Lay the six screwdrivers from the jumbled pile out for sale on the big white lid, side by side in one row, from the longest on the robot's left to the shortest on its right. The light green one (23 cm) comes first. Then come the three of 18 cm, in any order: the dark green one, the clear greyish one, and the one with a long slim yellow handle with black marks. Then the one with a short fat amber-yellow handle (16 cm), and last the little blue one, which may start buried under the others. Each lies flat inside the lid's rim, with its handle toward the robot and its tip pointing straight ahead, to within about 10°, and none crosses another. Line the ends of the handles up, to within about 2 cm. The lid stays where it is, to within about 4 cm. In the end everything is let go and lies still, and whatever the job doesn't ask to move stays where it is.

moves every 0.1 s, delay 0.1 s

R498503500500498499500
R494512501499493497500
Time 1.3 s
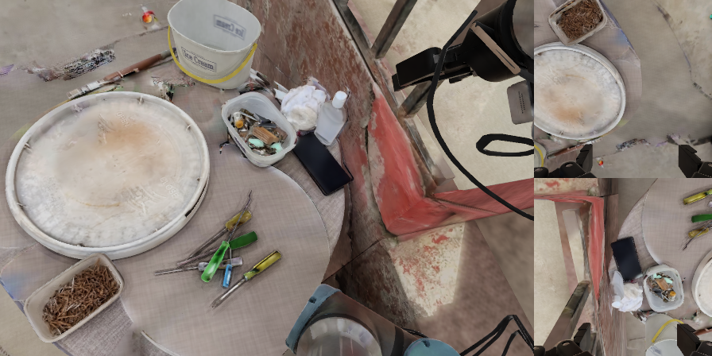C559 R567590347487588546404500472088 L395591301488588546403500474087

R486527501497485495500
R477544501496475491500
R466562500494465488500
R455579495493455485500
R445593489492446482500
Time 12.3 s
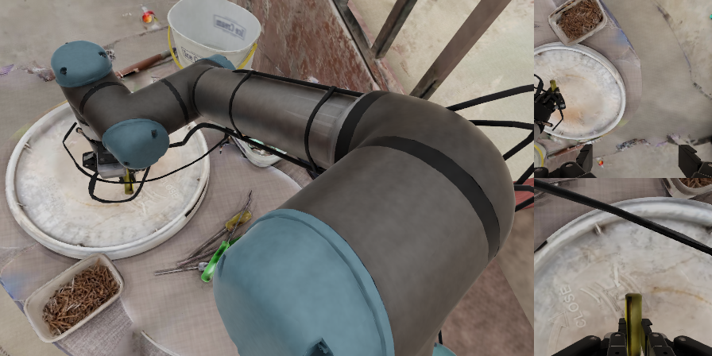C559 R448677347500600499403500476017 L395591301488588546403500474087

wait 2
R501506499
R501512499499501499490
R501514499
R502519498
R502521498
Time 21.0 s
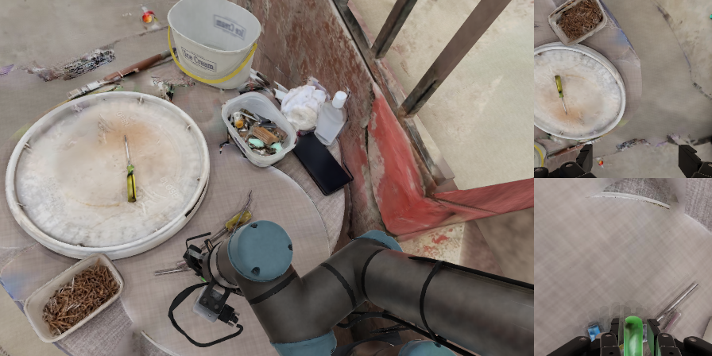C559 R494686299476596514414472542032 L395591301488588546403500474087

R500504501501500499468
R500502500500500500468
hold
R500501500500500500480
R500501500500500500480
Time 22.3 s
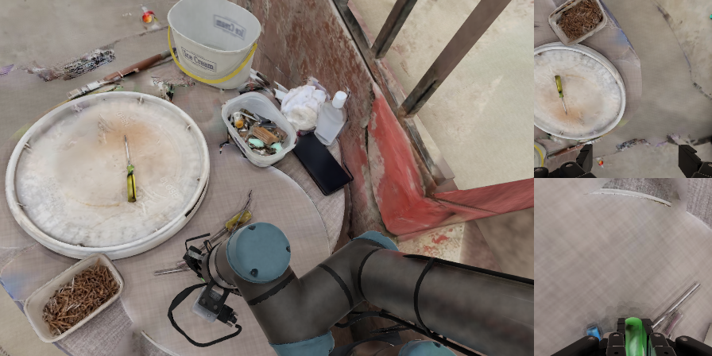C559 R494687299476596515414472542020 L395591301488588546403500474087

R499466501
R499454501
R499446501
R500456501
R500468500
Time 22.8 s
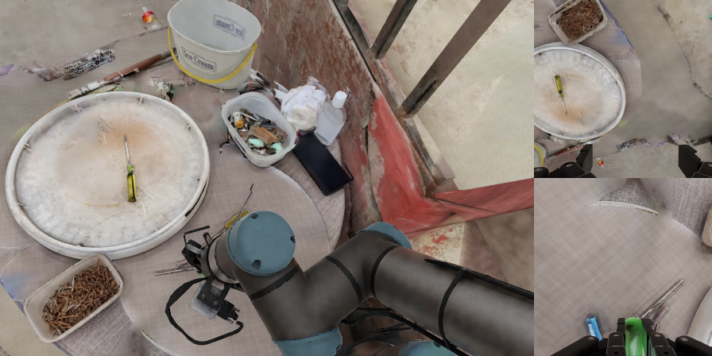C559 R494675299476596515414472542020 L395591301488588546403500474087

R500481500
R500489500
R499494501
R499496501
R499498501
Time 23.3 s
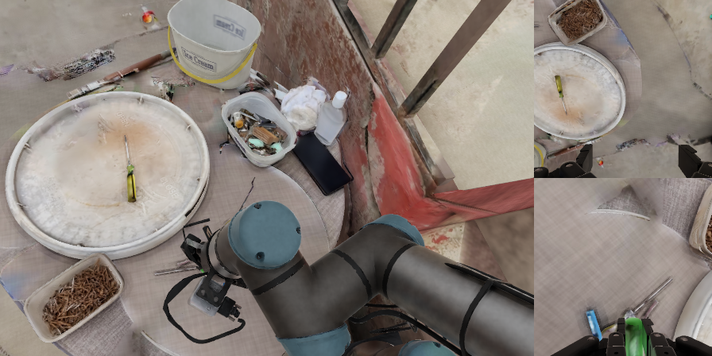C559 R494671299476596515414472542020 L395591301488588546403500474087

hold
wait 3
R498500502
R492496507500498499490
R483492515499495497490
R471486525499491496490
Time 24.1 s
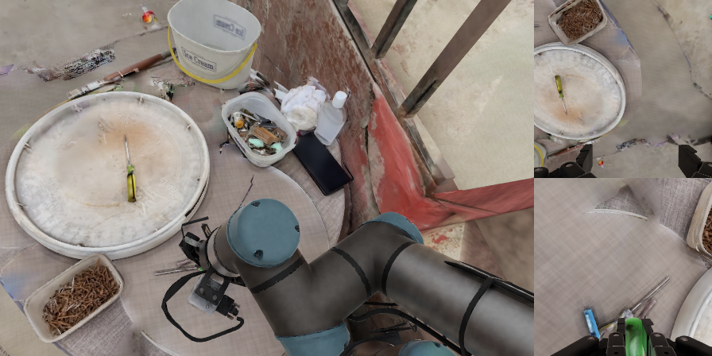C559 R493670300476596515413472541020 L395591301488588546403500474087

R458483534498488494490
R444481542498484493490
R432482548498482492490
R420485551498479491490
R410490552497477490490
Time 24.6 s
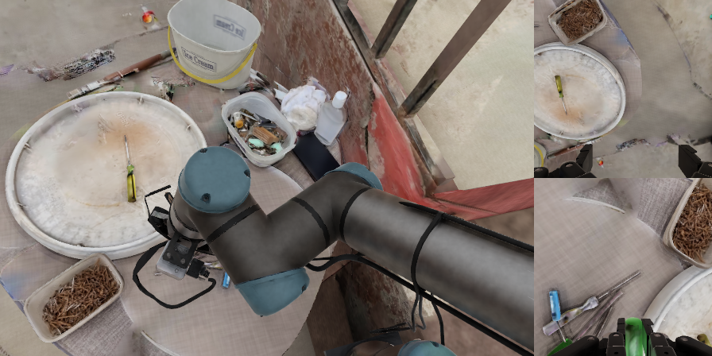C559 R477664312481598510406479528020 L395591301488588546403500474087

R403497551497476490490
R398504547497475490490
R396512542497475490490
R397520535497475490490
R401526528497476490490
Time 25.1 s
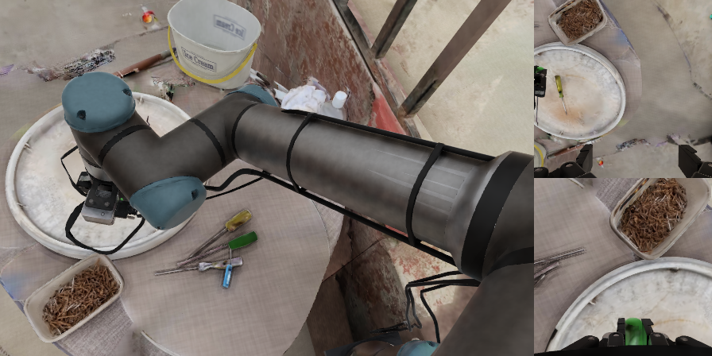C559 R447664326489599503401489504020 L395591301488588546403500474087

R408530520497477490490
R418532514497479491490
R430532508497482493490
R444528504497485494490
R459522501498489496490
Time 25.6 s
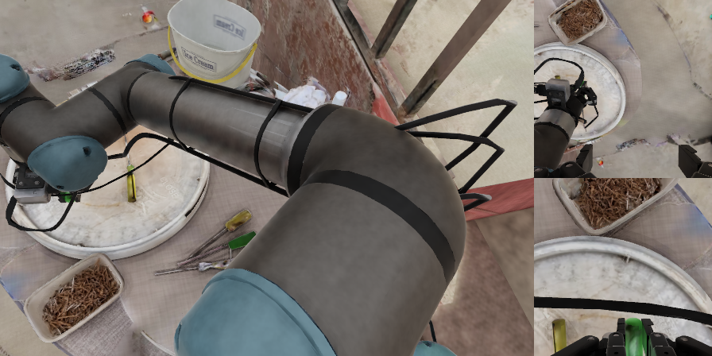C559 R422673331498600499402498482020 L395591301488588546403500474087

R474515500499493497490
R486510500499496498490
R493506500
R497503500
R499502500
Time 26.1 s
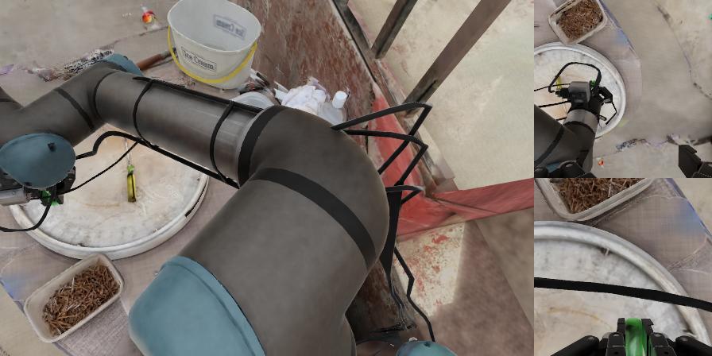C559 R415676331500600498403500476020 L395591301488588546403500474087

hold
hold
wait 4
R500506500
R500512499
R500515499
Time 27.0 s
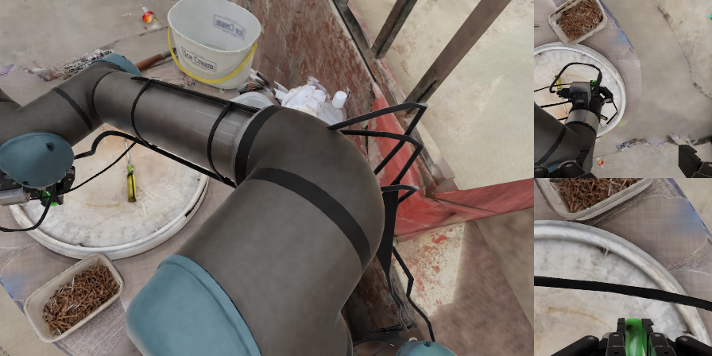C559 R415677331501600498403500476020 L395591301488588546403500474087

R501520499
R501522499
R501518499
R500516499
R500514499
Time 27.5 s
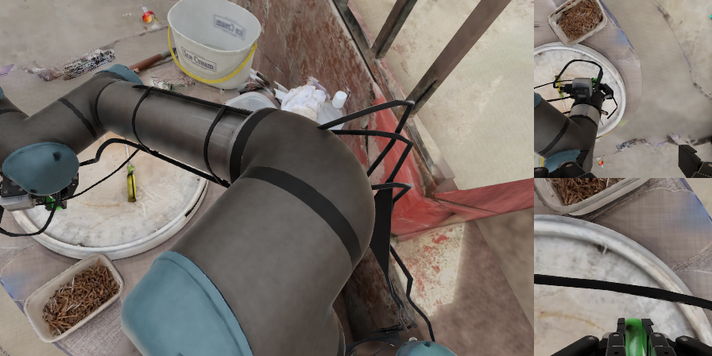C559 R415682331501600498403500476020 L395591301488588546403500474087

R500511500
R500510500
R500507499500500500514
R500505499500500500510
R500503499500500500510
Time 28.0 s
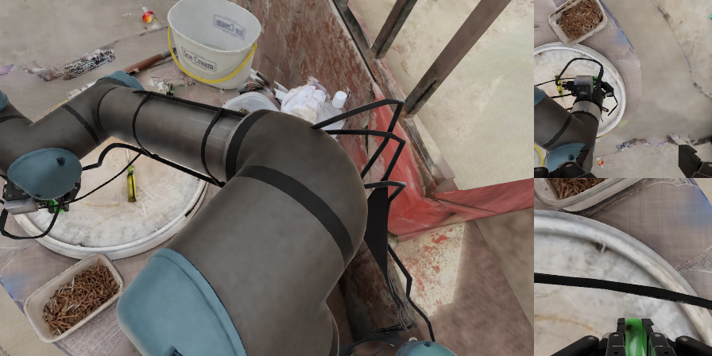C559 R415685331501600498403500476020 L395591301488588546403500474087

R500502499500500500510
R500502499500500500505
R501501500
R501501500
hold
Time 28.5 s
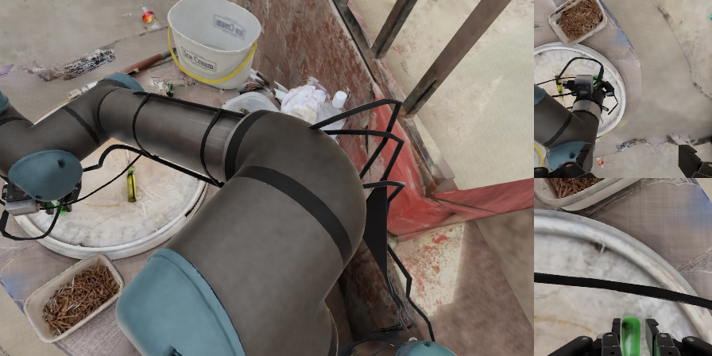C559 R415686331501600498403500476029 L395591301488588546403500474087

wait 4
R500490500
R500481500
R500470500
R499461501
R499452501500500500513
R499446501500500500513
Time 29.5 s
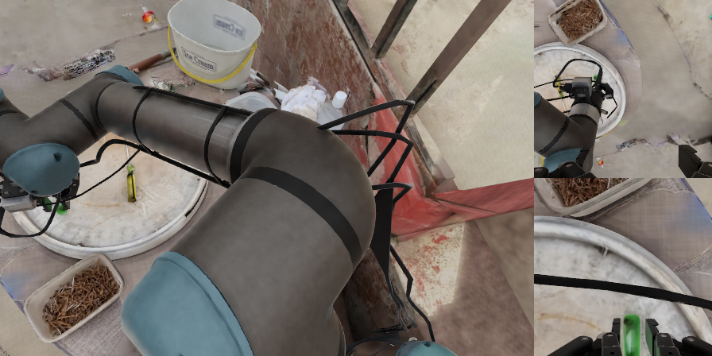C559 R416679331501600498403500476029 L395591301488588546403500474087

R499456501500500500513
R499468500500500500512
R499480500
R499489500
R499493500
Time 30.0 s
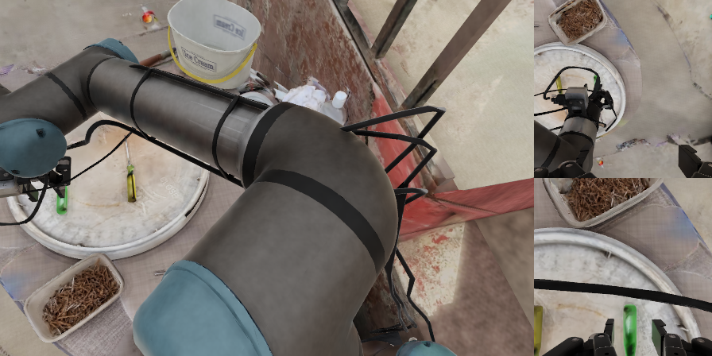C559 R416669331501600497403501476042 L395591301488588546403500474087

R499495500
R499496500
R499498500
hold
hold
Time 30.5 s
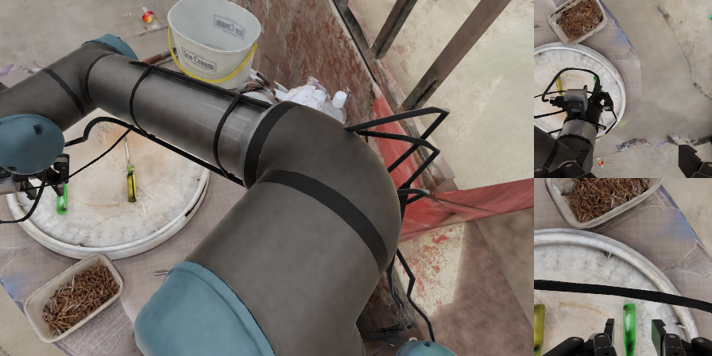C559 R415668331501600498403501476042 L395591301488588546403500474087

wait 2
R505501503500501500500
R519500510500506500500
R541500520501513500500
R568500529501522500500
R595501535501530500500
R619503536501537500500
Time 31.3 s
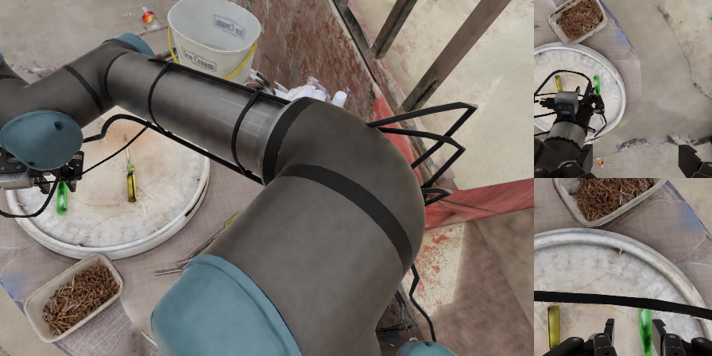C559 R426668336501600498401500488042 L395591301488588546403500474087

R599503527500531500500
R612506520500535500500
R623510511500538500500
R637514502501543500500
R611513498501535500500
